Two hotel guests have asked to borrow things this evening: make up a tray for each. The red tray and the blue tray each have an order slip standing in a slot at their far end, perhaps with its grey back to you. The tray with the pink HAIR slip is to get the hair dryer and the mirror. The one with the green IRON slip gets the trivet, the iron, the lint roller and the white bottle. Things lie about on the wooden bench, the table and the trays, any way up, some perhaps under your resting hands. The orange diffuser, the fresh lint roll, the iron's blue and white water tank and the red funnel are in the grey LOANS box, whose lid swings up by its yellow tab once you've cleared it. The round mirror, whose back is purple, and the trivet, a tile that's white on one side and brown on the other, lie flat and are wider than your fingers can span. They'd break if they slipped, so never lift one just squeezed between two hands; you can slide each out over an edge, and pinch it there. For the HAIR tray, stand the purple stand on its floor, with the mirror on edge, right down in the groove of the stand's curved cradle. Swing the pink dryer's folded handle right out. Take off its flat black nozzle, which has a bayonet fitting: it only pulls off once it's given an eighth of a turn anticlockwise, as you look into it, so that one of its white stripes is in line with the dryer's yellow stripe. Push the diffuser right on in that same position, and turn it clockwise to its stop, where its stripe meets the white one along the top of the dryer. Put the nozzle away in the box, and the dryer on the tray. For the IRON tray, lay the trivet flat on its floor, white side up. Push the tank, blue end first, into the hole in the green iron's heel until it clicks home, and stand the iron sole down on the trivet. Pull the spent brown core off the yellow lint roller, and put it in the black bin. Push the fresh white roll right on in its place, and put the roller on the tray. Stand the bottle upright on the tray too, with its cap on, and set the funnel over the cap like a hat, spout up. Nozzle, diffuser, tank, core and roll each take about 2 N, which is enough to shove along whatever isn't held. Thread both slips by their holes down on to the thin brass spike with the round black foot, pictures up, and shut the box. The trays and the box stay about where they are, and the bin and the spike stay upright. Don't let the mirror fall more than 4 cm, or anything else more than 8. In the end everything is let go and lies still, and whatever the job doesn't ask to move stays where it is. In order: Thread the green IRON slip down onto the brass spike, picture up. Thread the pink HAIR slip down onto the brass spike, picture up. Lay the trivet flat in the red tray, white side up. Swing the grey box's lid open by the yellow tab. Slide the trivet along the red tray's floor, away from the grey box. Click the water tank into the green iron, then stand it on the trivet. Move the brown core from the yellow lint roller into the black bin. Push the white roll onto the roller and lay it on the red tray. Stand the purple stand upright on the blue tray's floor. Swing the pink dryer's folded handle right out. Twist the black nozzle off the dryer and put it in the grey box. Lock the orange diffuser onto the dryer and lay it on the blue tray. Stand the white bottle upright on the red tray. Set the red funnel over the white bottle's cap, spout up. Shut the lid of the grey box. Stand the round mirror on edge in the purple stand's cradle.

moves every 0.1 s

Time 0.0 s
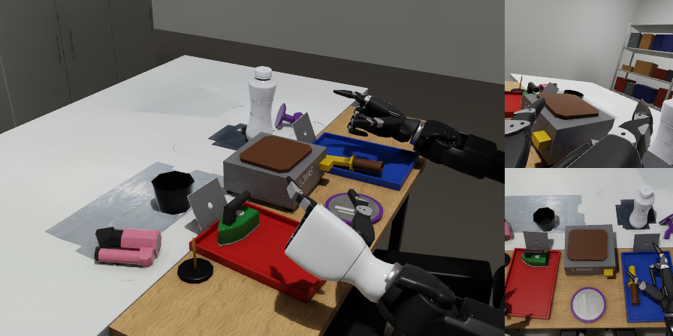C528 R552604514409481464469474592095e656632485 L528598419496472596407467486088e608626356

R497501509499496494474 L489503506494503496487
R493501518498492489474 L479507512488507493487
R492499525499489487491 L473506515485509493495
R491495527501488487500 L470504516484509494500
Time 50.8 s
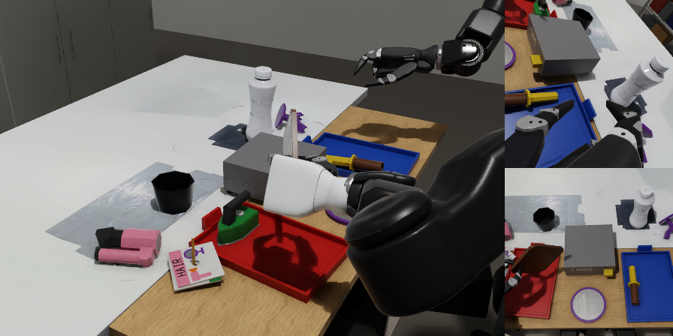C528 R564595535418548468447459574036e653545561 L519597439498513599400493499007e536570342

L501516484493502517498
L501517485493503517498e515511486
L501517485493503516498e517513485
L500520483493502516498
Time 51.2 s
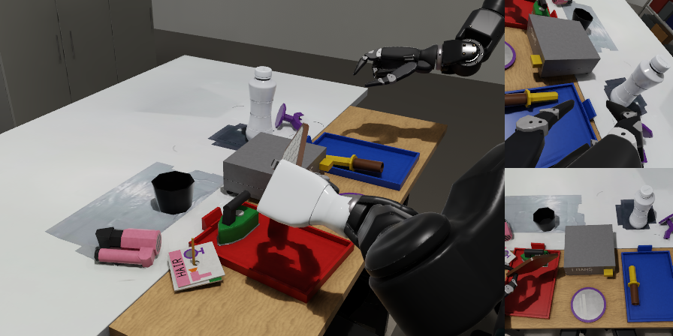C528 R564595535418548468447459574036e653545561 L519600435499519598406467506007e541572338

L500521484493503516498
L499520485493503516498
L499519485494503517498e517514489
L499519486494503517498e519518488
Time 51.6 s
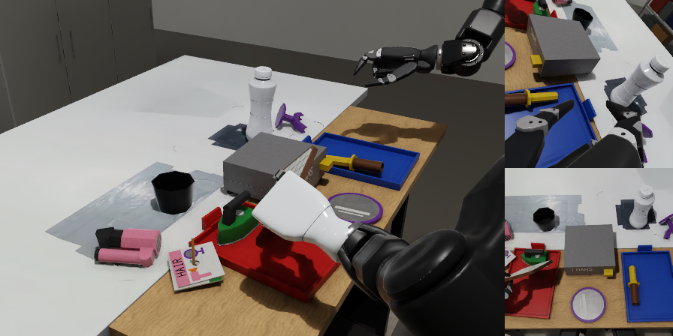C528 R564595535418548468447459574036e653545561 L518605430499526597419443514007e544575335

L499523484495502516498
L501524485495502516498
L500522486495502516498
L499520488495503515498e515517495
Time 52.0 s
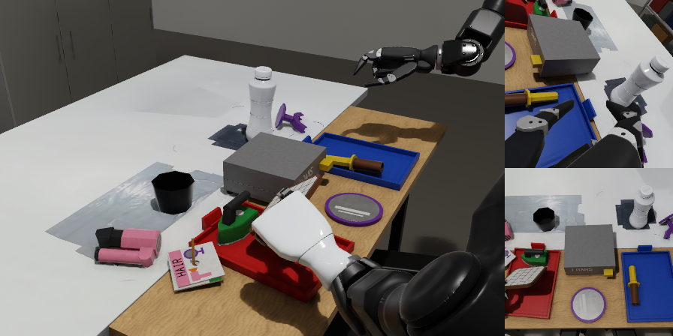C528 R564595535418548468447459574036e653545561 L518611425496531595437426522007e548579333

L500517491496503513498e517519495
L499516490497500510498
L501512494498500505498
L501508496499500504498
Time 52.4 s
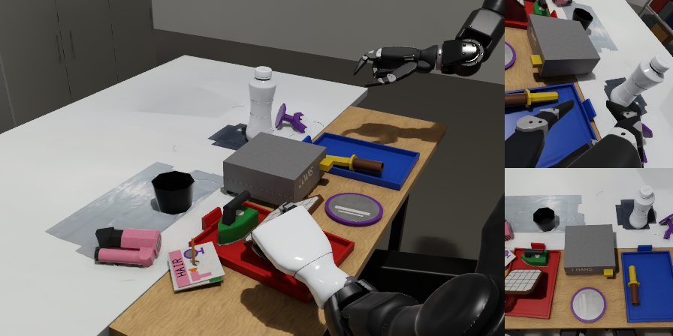C528 R564595535418548468447459574036e653545561 L518616422494535594447420526007e552584332

L501506496499501506498e514514497
L501508496498501507498e517517497
L500511493498500505498
L501512493498501505498
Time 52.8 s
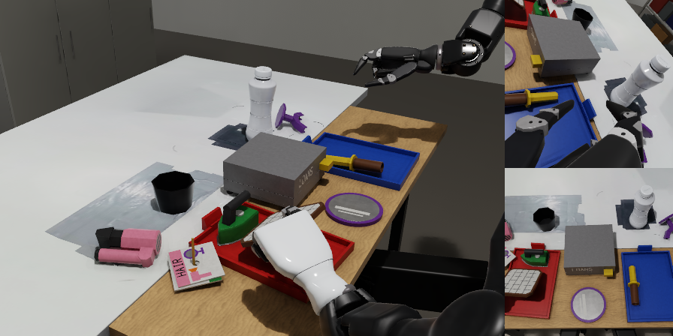C528 R564595535418548468447459574036e653545561 L518618421493536593456415529007e556588331

L501507496499501504498
L501503499e510510499
L502502500e510509499
L501503499
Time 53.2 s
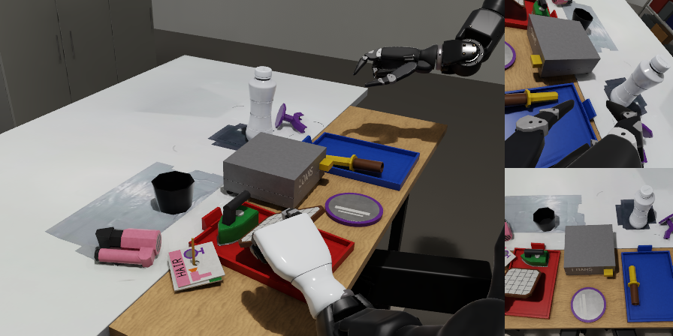C528 R564595535418548468447459574036e653545561 L517618420492535593459414529007e558590331

L502504500
L502502500
L501502500
hold
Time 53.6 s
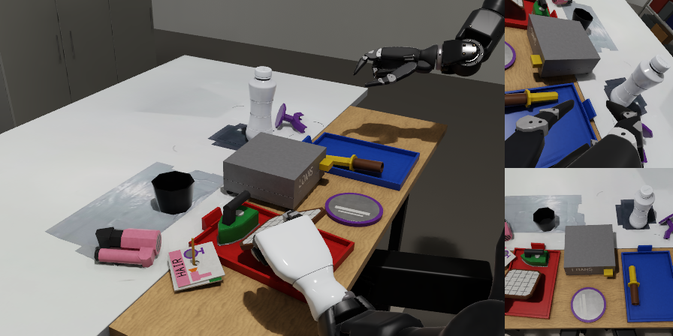C528 R564595535418548468447459574036e653545561 L518619420492535593458414529007e558591331

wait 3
L499505502
L498511505500499500498
L499514505
L500513503e510517506
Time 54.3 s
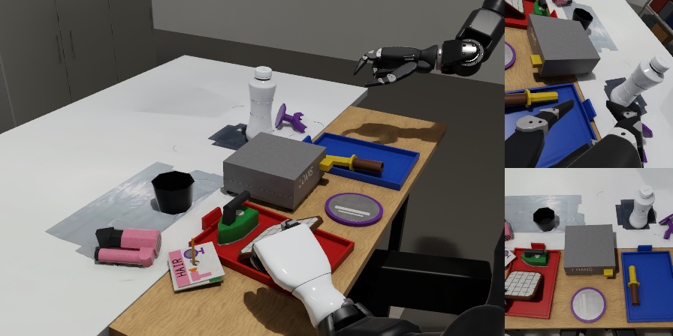C528 R564595535418548468447459574036e653545561 L517624421492537593458414530007e559594333

L501508502e511515504
L499506500
L501504499500500499540
L500501499500500500540
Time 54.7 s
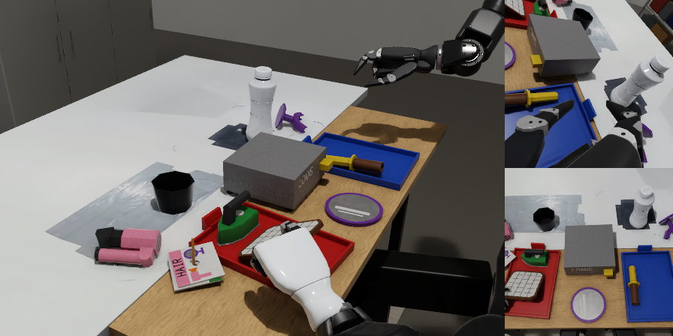C528 R564595535418548468447459574036e653545561 L517625422492536593458414529025e561597334

L500500498500500500540
L501500498500500500531
L501500498500500500521e506504499
L500500498500500500509e507504499
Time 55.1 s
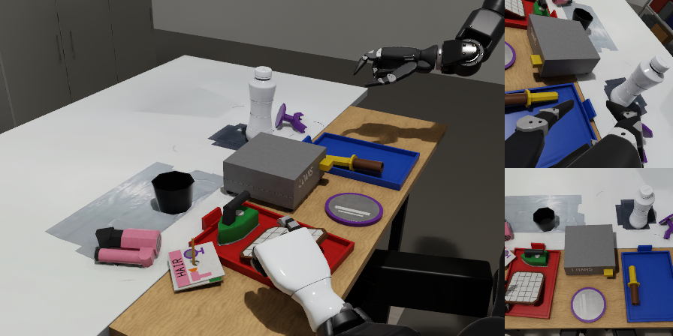C528 R564595535418548468447459574036e653545561 L517625421491536593459414529063e562597333

L501496488
L503492478
L507491489497496499500
L510490505494491500500
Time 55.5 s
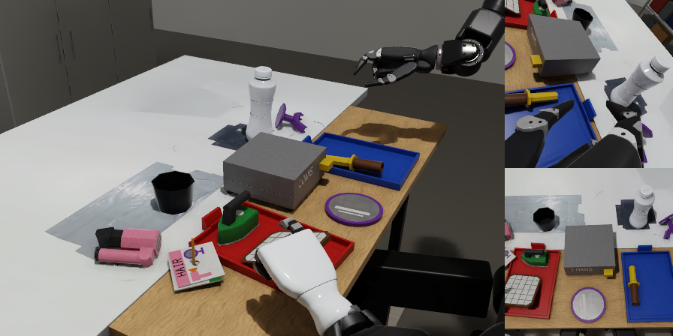C528 R564595535418548468447459574036e653545561 L518623418487539591458415530063e565596330

L515491523496492501496e517512500
L517494532498494502500e516523510
L514495534499494502500
L513495536501495502500
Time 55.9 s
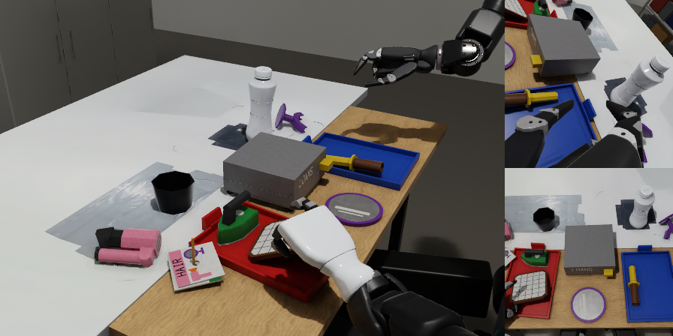C528 R564595535418548468447459574036e653545561 L523621428476544587458415531063e570602333

L512495538501497503500
L513495540502498503500e517536532
L512494540503498504500e522538536
L511494539504496504500
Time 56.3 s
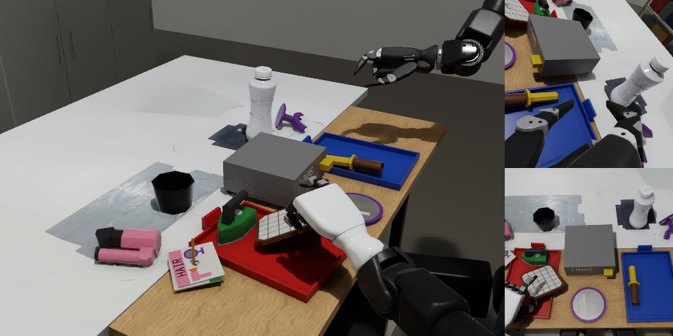C528 R564595535418548468447459574036e653545561 L528620443470542586463412530063e575614344

L511497538503497504500
L511495539504497504494e520529542
L511495540504496505494e526529547
L512496539504495504500
